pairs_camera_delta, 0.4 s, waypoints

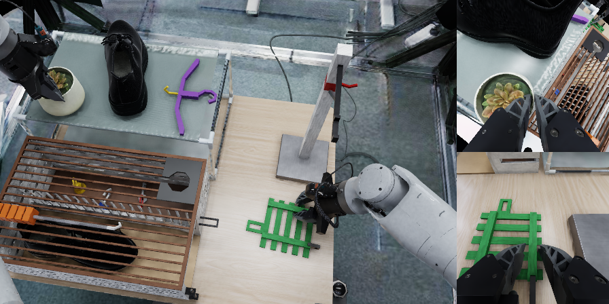R 180 144 951, -55 26 79, 23 -86 45, 28. L -364 -118 811, 28 44 86, 45 73 -52, 4. Camera 928, 0 -46 -89

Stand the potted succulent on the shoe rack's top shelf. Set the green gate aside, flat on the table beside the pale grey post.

R: position x=+0 y=+0 z=+0 rotation rx=+0.0 ry=+0.1 rz=+0.0 grip=+1 | L: position x=+2 y=+0 z=+0 rotation rx=+0.2 ry=+0.3 rz=-0.2 grip=+13
